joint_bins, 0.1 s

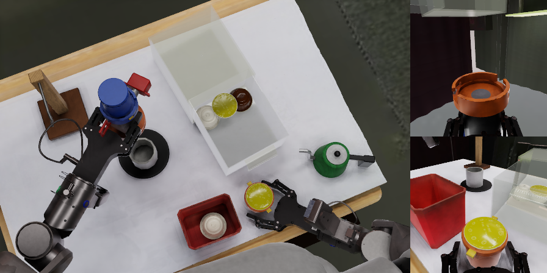R joints -18 49 -57 -75 17 -49 -12, 216 -167 22, 71 64 -28, 67 -74 0, 69. L joints -46 53 95 -101 130 32 -10, 428 27 261, 64 -77 -1, 77 64 0, 48. Camera 97 9 1214, 24 -10 -97, -39 -92 0

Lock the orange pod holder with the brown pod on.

126 127 131 128 128 128 129 243 128 128 128 128 128 128 128 122
